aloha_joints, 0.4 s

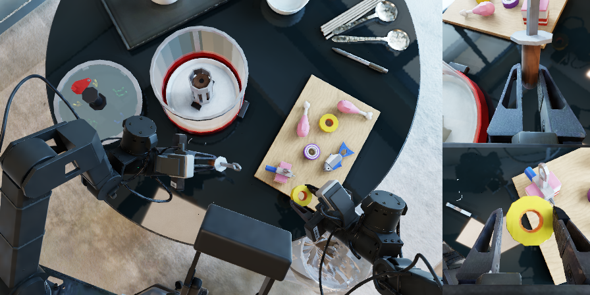R joints 20 91 -36 -30 29 -31, 331 -130 114, 31 73 -62, 85 -50 -16, 44. L joints -24 107 -28 -68 -36 48, 333 76 103, 35 -85 -39, -93 -28 -22, 15. Camera 239 19 960, 15 6 -99, 34 -94 0
[-0.412, 1.868, -0.486, -1.190, -0.631, 0.837, 0.15, 0.348, 1.580, -0.626, -0.516, 0.502, -0.548, 0.44]

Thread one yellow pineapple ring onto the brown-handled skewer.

[-0.412, 1.868, -0.486, -1.190, -0.631, 0.837, 0.00, 0.649, 1.544, -0.462, -0.927, 0.349, -0.169, 0.39]
